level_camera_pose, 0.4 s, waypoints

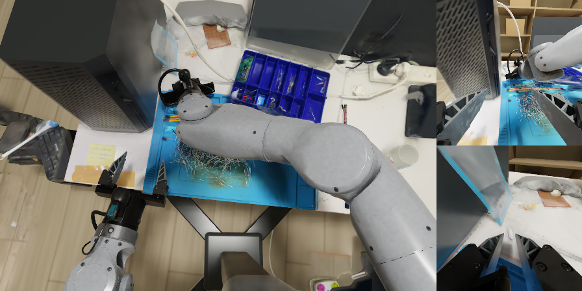R -90 738 400, -20 63 75, 97 0 25, 21. L -158 608 134, 15 27 95, 99 -1 -16, 83. Camera 743, 1 96 27, 100 -1 0
R477684350480563575597500525021 L461652284515527595599499484083

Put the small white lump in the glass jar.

R478685350481563576597500524000
